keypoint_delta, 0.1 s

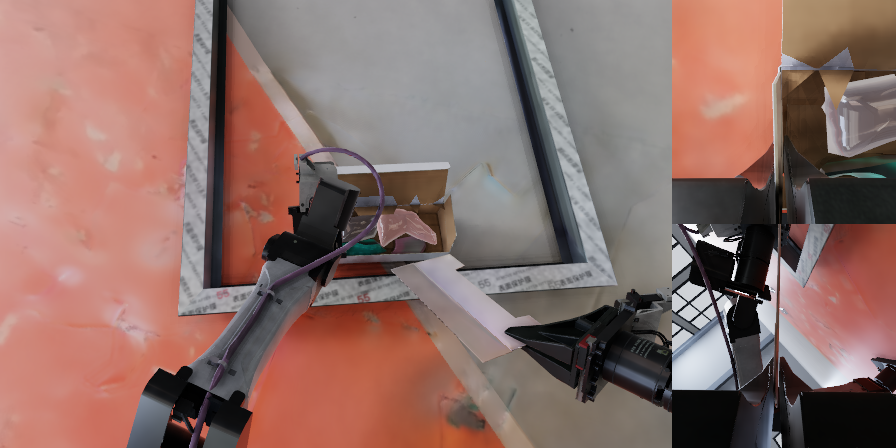R 212 558 90, -64 55 53, 8 74 -67, 2. L -30 779 287, -3 80 59, 100 -1 6, 2. Camera 810, 0 93 38, 100 0 0

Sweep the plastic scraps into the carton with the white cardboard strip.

R509502501506504504505497510 L500500500496499500505499501
